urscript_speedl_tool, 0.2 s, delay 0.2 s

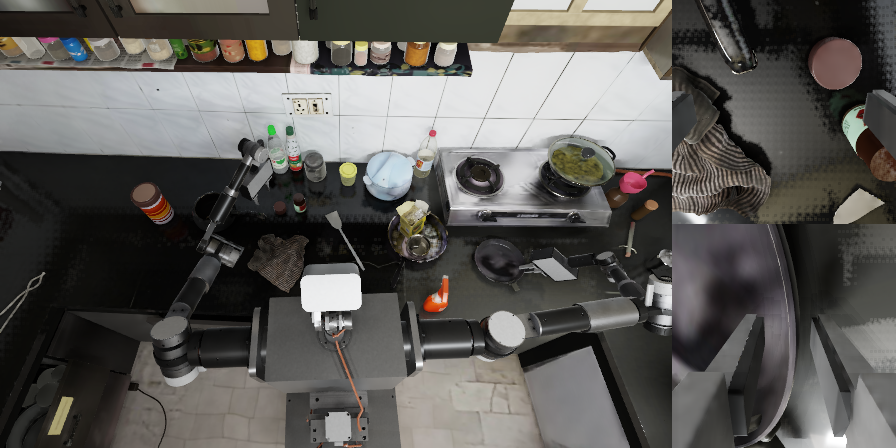R 725 1328 544, -47 85 22, 77 52 -36, 18. L -320 1174 806, 0 100 0, 48 0 88, 67. Camera 1358, -2 87 50, 100 2 0

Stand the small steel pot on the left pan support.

speedl(in_tool([-0.031, -0.125, -0.074, -0.15, 0.09, 0.03]), a=5) # right
rq_move(145) # right
speedl(in_tool([0.000, 0.000, 0.000, 0.00, 0.00, 0.00]), a=5) # left
rq_move(51) # left
